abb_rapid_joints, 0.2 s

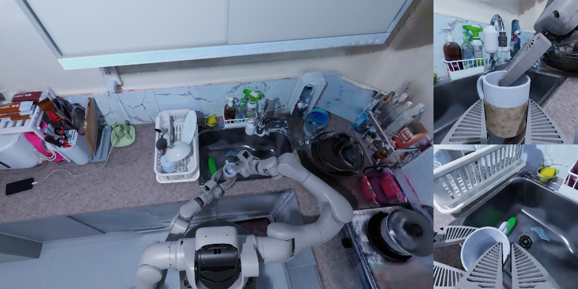R joints -11 -74 -26 -135 110 -69 -24, 470 -115 309, 43 43 -79, 71 -71 0, 14. L joints 77 19 21 -142 -2 32 -17, 439 -86 272, 70 -68 -22, -70 -72 -1, 79. Camera -91 -2 1462, 52 -2 -85, -4 -100 -1
T_ROB_R: MoveAbsJ [-11.4,-74.0,-26.1,-134.8,110.3,-69.2,-23.9], vmax, fine, tool0;
T_ROB_R: g_MoveTo 14.0;
T_ROB_L: MoveAbsJ [76.7,18.7,20.9,-141.5,-2.1,32.0,-17.2], vmax, fine, tool0;
T_ROB_L: g_MoveTo 78.6;

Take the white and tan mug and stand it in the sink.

T_ROB_R: MoveAbsJ [-11.5,-74.1,-26.1,-135.1,110.1,-69.1,-24.2], vmax, fine, tool0;
T_ROB_R: g_MoveTo 0.0;
T_ROB_L: g_MoveTo 65.9;
